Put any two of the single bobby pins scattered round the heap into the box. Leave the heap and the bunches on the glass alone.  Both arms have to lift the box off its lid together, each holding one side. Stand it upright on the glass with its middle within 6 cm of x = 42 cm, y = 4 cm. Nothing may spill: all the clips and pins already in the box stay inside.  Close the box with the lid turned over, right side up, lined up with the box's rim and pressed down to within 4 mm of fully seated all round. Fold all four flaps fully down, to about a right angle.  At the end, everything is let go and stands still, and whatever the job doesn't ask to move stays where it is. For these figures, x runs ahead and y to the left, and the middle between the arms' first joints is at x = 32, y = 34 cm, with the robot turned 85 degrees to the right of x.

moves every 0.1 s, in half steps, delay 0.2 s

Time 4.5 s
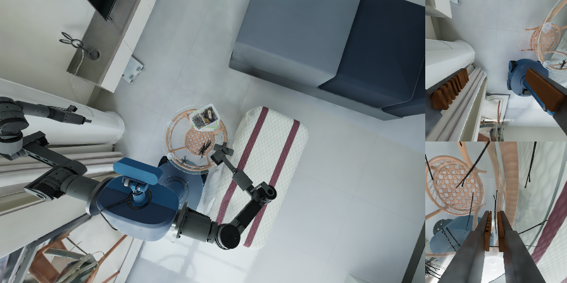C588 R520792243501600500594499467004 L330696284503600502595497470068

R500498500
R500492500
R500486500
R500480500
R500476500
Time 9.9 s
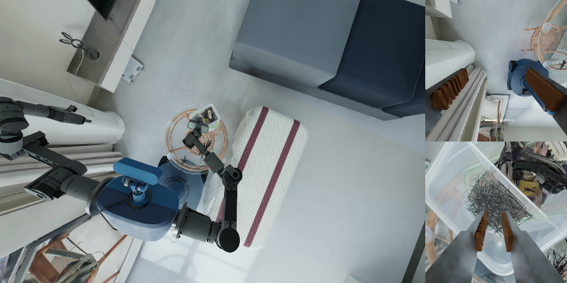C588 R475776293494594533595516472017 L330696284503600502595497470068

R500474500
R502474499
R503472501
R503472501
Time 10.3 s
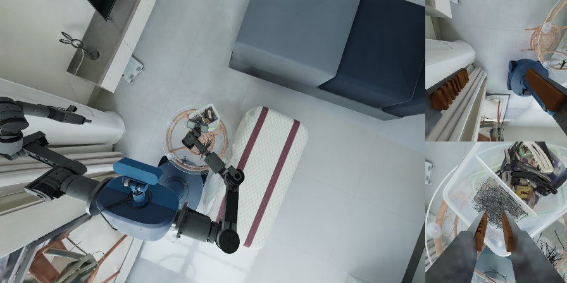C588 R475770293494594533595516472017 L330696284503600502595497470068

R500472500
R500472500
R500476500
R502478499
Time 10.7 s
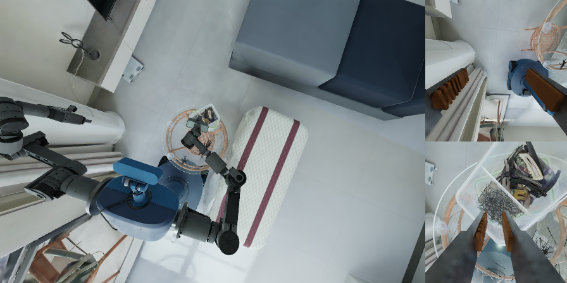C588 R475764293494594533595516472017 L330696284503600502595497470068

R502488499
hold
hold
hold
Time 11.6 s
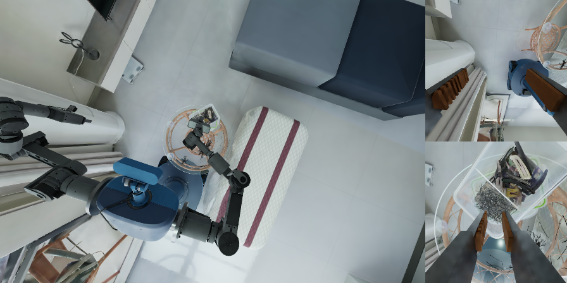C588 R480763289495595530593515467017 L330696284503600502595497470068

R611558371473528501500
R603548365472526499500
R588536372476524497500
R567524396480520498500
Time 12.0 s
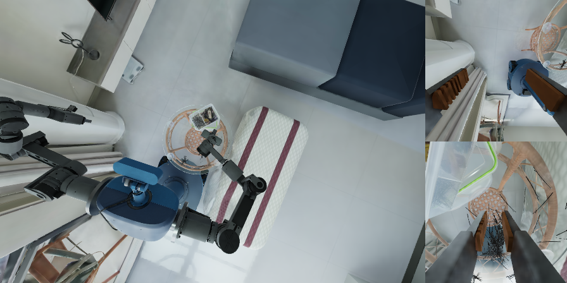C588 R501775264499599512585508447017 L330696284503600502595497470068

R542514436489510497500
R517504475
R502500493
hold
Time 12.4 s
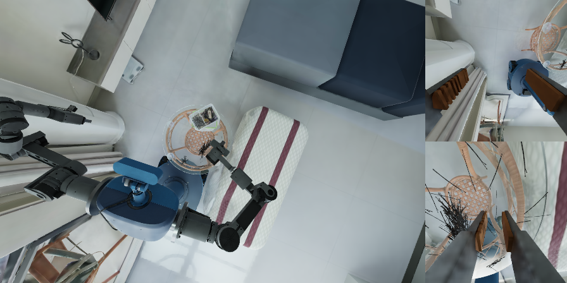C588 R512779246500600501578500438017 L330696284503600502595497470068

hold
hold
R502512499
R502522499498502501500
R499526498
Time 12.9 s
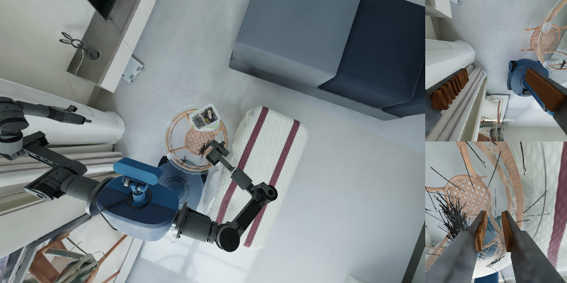C588 R512780246501600500578500438017 L330696284503600502595497470068

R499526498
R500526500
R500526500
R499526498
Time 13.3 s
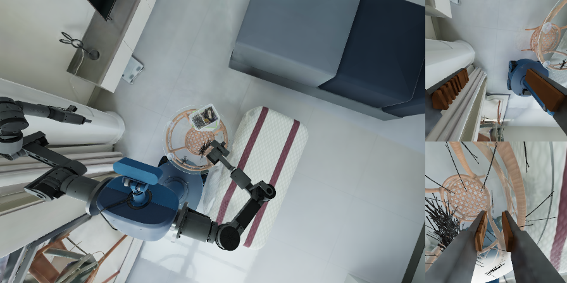C588 R513785245501600499577499436017 L330696284503600502595497470068

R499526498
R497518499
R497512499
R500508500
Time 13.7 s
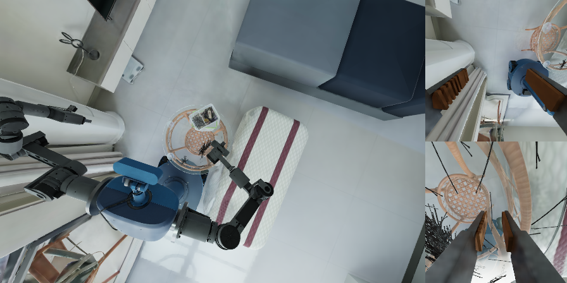C588 R513790245501600499577499436017 L330696284503600502595497470068

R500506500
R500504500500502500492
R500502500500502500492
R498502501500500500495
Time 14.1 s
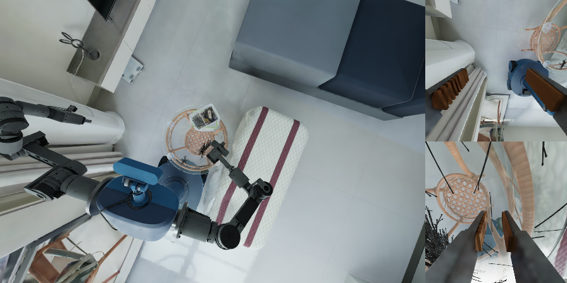C588 R513791245501600499577499436015 L330696284503600502595497470068

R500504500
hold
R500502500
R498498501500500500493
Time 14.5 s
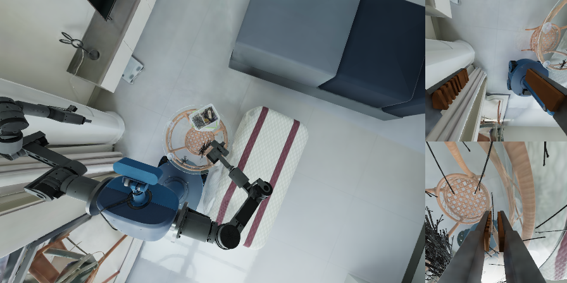C588 R513792245501600499577499437007 L330696284503600502595497470068

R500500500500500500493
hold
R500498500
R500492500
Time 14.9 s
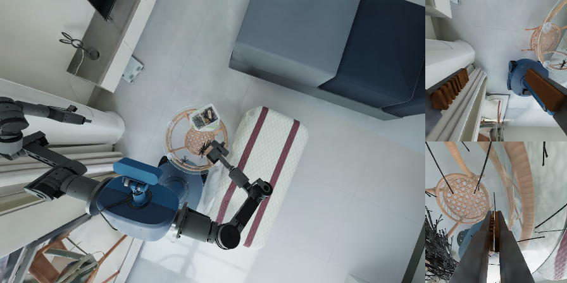C588 R513792245501600499577499437001 L330696284503600502595497470068

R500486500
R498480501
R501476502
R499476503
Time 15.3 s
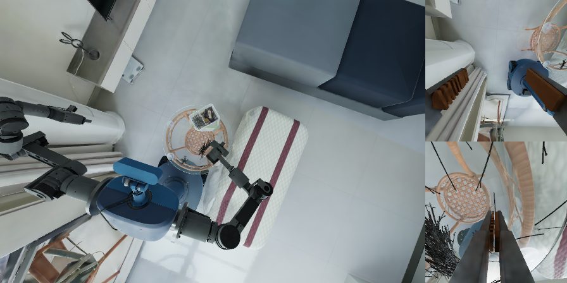C588 R512790245501600499577499437001 L330696284503600502595497470068

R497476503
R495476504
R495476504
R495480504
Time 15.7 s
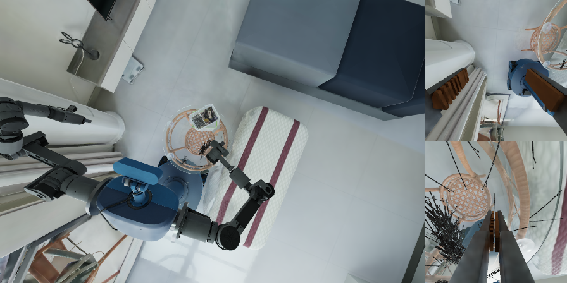C588 R512785246501600499577499437001 L330696284503600502595497470068

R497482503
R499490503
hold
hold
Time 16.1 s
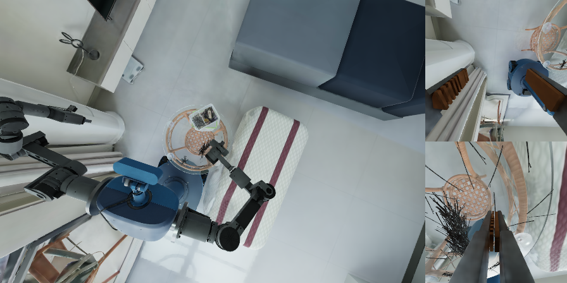C588 R511781246501600499577499437001 L330696284503600502595497470068

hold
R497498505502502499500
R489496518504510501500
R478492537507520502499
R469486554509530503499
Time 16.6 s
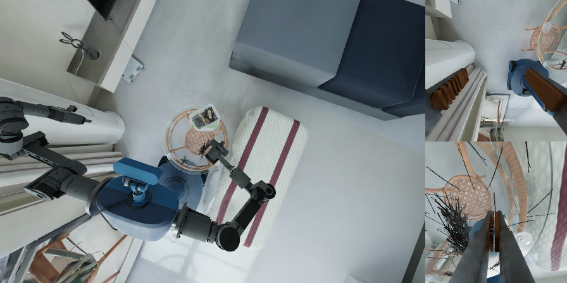C588 R510781247500600500575500434001 L330696284503600502595497470068

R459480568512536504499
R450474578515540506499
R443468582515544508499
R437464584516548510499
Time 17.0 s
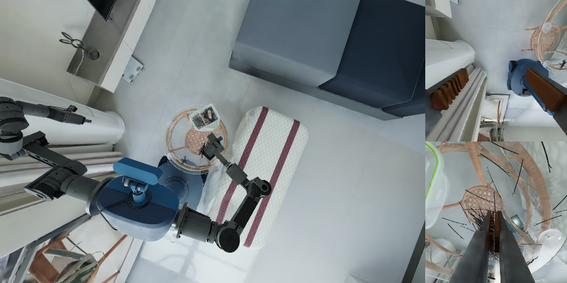C588 R504778259499600507557507418001 L330696284503600502595497470068

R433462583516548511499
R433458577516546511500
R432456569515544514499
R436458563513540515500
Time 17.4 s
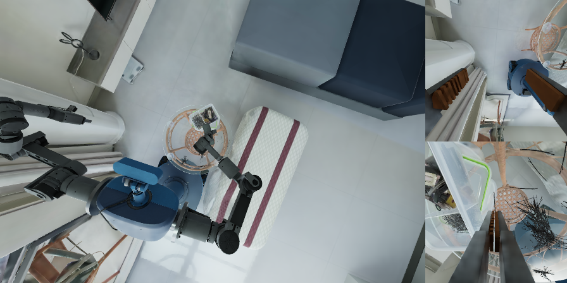C588 R491770277497598520523520405001 L330696284503600502595497470068

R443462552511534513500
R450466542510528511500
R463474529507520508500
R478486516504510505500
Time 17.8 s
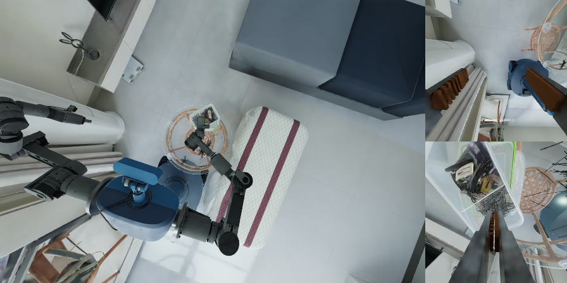C588 R479762289494595530492530405001 L330696284503600502595497470068

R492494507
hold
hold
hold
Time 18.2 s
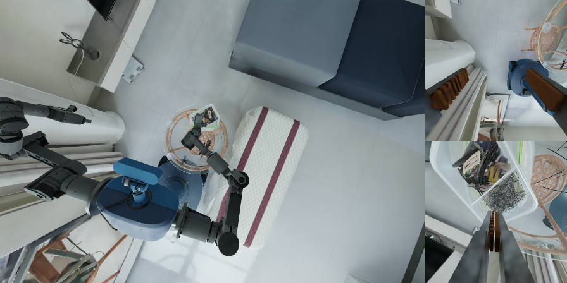C588 R476759293494594533484532407001 L330696284503600502595497470068

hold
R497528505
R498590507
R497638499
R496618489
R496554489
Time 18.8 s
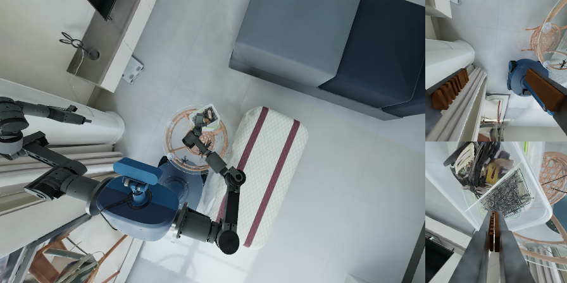C588 R476771295494594534484533407001 L330696284503600502595497470068

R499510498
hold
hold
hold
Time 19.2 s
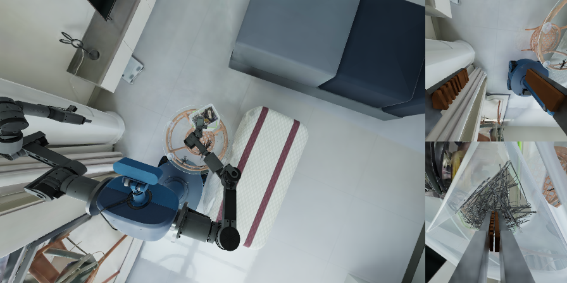C588 R476782293494594533484532407001 L330696284503600502595497470068

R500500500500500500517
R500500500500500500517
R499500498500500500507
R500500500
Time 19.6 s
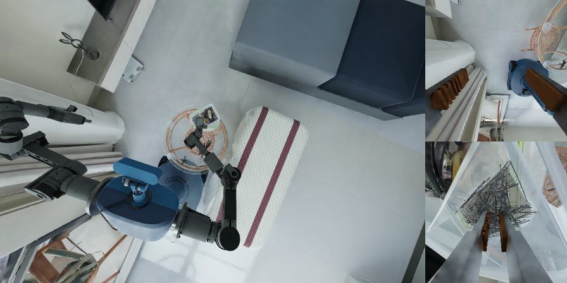C588 R476782293494594533484532407014 L330696284503600502595497470068

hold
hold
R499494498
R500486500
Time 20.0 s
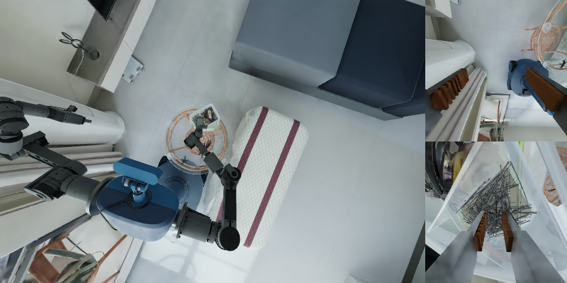C588 R476782293494594533484532407017 L330696284503600502595497470068

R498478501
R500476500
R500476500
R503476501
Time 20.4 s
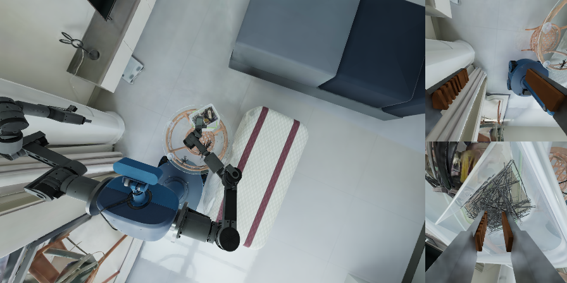C588 R475779293494594533485532407017 L330696284503600502595497470068

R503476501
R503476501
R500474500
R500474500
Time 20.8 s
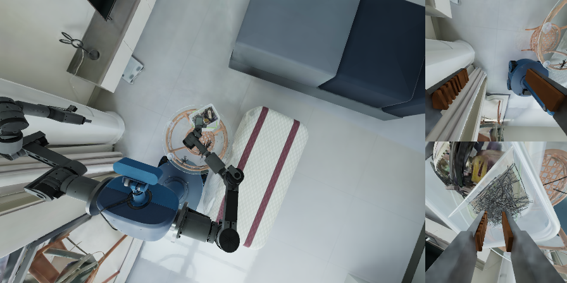C588 R475774293494594533485532407017 L330696284503600502595497470068

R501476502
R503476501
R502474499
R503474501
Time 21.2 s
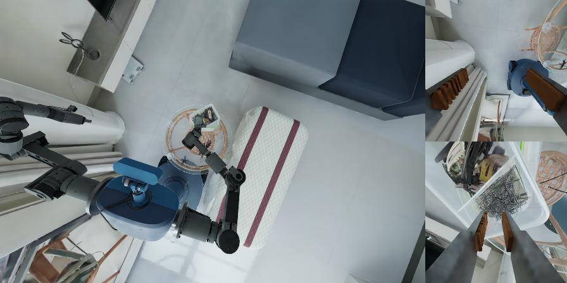C588 R475769293494594533485532407017 L330696284503600502595497470068

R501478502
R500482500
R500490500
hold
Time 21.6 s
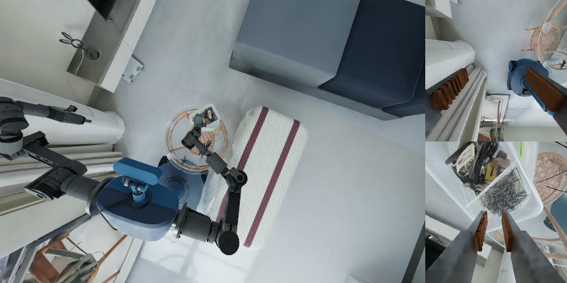C588 R475764293494594534485532407017 L330696284503600502595497470068

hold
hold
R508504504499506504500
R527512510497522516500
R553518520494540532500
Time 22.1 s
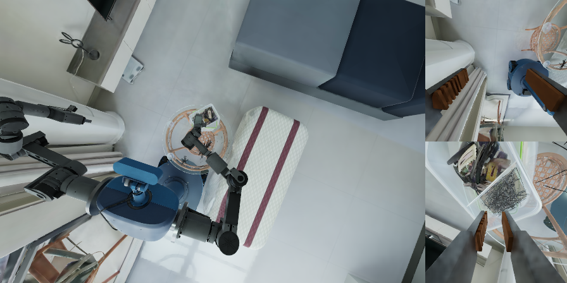C588 R475763293493594533484532407017 L330696284503600502595497470068

R578518533493556544500
R599510545495566550500
R609500550500570551500
R612490552502566546500
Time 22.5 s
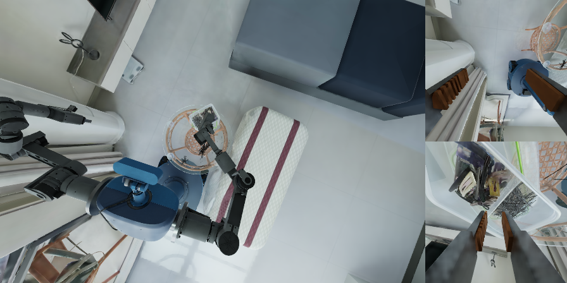C588 R487766298480592534447519417017 L330696284503600502595497470068

R598488543504554537500
R566490527503534522500
R528496510501514508500
R507498502
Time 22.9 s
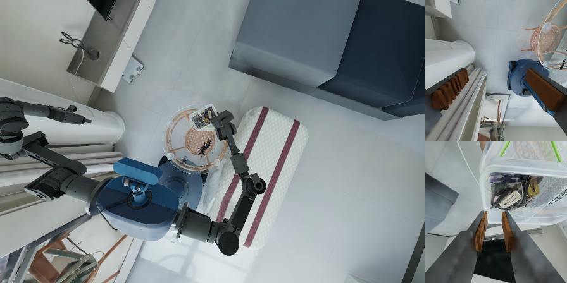C588 R509764308471584546415499448017 L330696284503600502595497470068

hold
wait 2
L502500506500498500500
L510504518503492501500
L519510534506486504500
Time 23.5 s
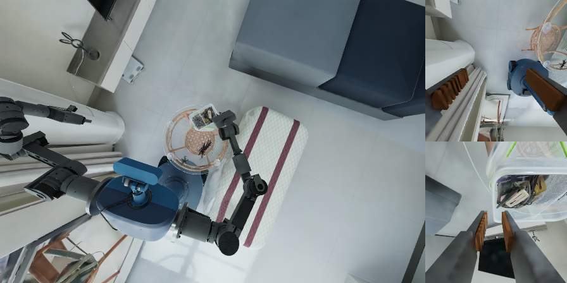C588 R511764308471583548413497451017 L330696284503600502595497470068

L531516551508480506500
L545522567510476505500
L559530577512472504500
L572542586514470504500
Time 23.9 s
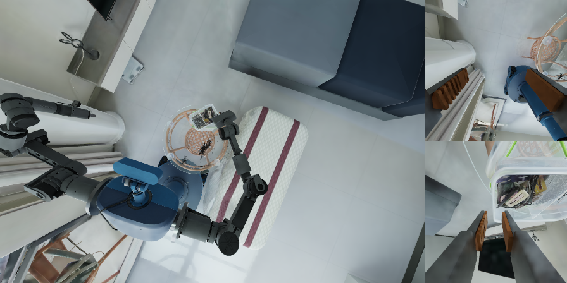C588 R511764308471583548413497451017 L335699293500600507599501483068

L588554589516470503500
L604564586517472501500
L623576580520474496500
L640588568520476491500
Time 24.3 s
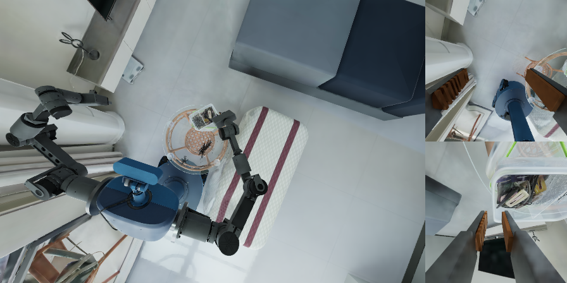C588 R511764308471583548413497451017 L352708311496598517600503507068

L655598548517480488500
L669604527515484482500
L680606504514486479500
L684606477510488473500
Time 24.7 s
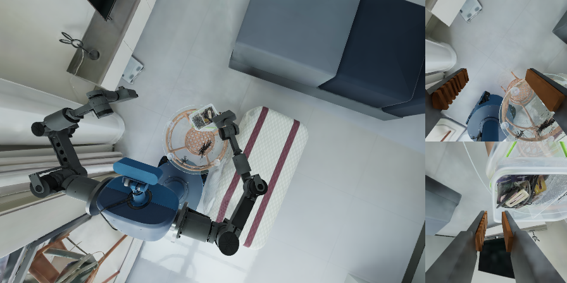C588 R511764308471583548413497451017 L382727324499595530596493526068

L684602452505492471500
L680592432501494470500
L672578414498496469500
L657564402496496468500
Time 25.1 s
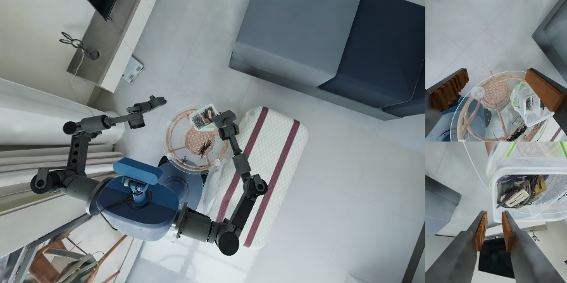C588 R511764308471583548413497451017 L420748319515592536589472535068

L638550402493498471500
L617538407492500475500
L593526419493498479500
L567516436493498485500
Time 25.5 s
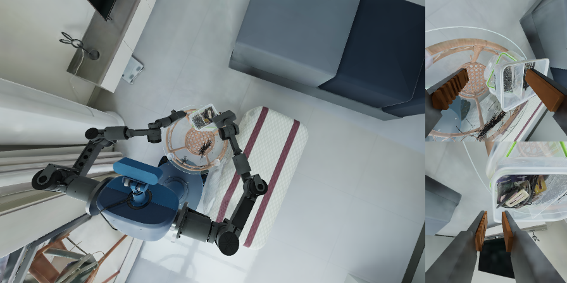C588 R511764308471583548413497451017 L451761300534588534580454539068

L540508462496500493500
L515502487
hold
hold
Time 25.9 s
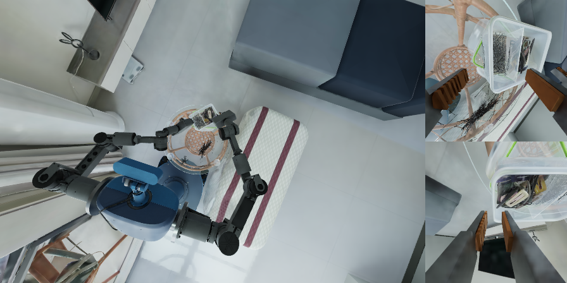C588 R511764308471583548413497451017 L463764289541586531575449542068

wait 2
R497508503 L501508504499500498494
R494514508 L504514507500502500494
R493520511 L505520509500502500489
R490522509 L507524508500500500489
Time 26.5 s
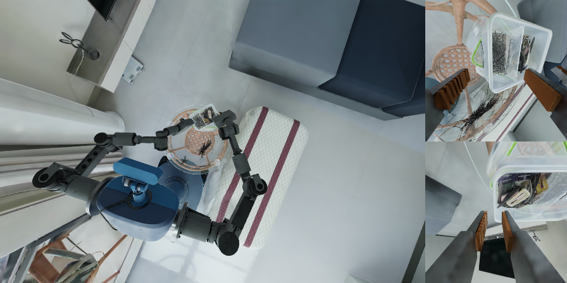C588 R511764309471583548412497452017 L464765289542586531575449542064

R490524509 L505526509500500500489
R492524509 L506524506500502500489
R493514504 L503514503500500500491
R495512504500500500505 L504514501500500500489
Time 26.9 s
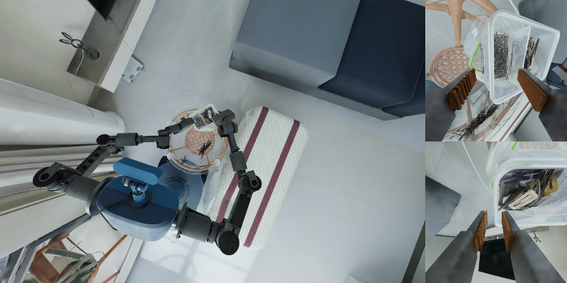C588 R510769312471583548412497452017 L465770291542586530575449541048

R497516505500500500505 L505518503500500500489
R495518504 L503516501500500500493
R495516504 L503514501500500500490
R497514503 L503514503500500500491
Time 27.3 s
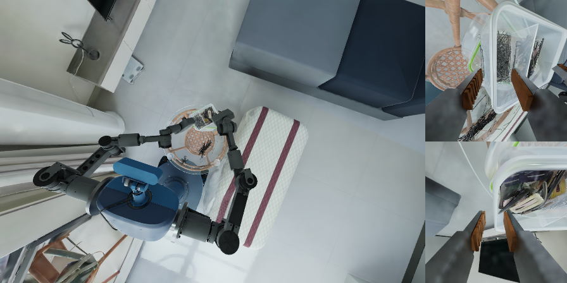C588 R509772312471583548412497452022 L466773292542586530575449542033

R496512501 L504514501
R498506501500500500494 L502508499500500500489
R498502501500500500494 L501502497500500500494
R498500501500500500490 L500500500500500500490
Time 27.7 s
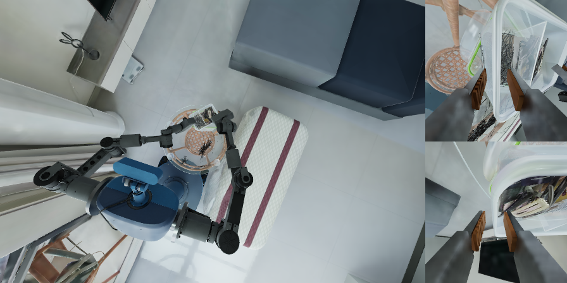C588 R509775313471583548412497452020 L466776293542586530575449542021

R500500500500500500491 L500500500500500500491
R500500500500500500494 L500500500500500500494
R500500500500500500495 L500500500500500500495
L500500500500500500495
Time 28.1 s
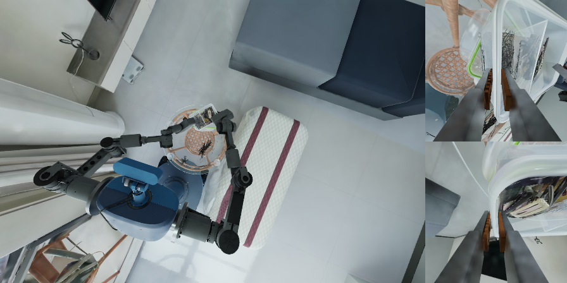C588 R508775313471583548412497452006 L466776293542586531575448541010

L500500500500500500504
hold
hold
R500492500 L500492500
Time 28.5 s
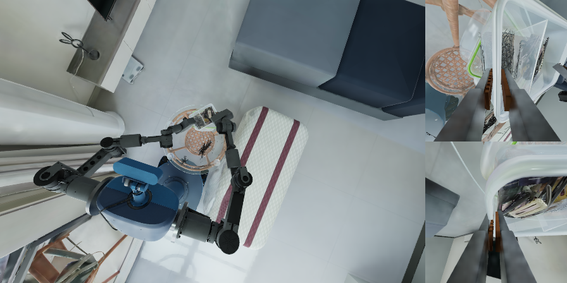C588 R508775313470583548413497451002 L466776293542586531575448541010

R500486500 L500484500
R502480499 L500480500
R500476500 L501476502
R503478501 L501478502
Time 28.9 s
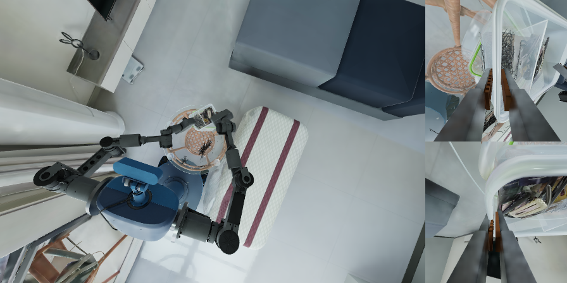C588 R508774313470583548413497451002 L466774292541586530575449542010

R502482499 L500480500
R500490500 L500488500
hold
hold
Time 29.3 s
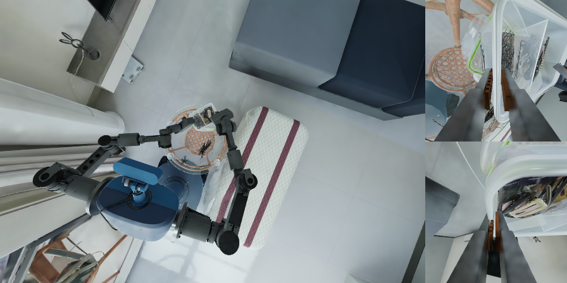C588 R508770313470583548413497451002 L466770292541586530575449542010

hold
R494500496 L494500496
R488500489 L488500489
R485500486500498500500 L484500484
R483500487 L482500485500498500500
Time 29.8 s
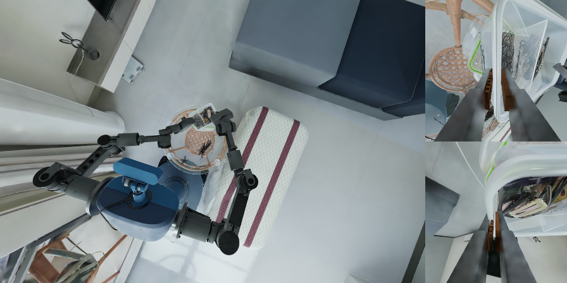C588 R507769312471583548413497451002 L465770292542586530575449542010

R481500487 L482500485
R483500487500498500500 L482500485
R483500487 L482500485
R483500487 L482502483500498500500
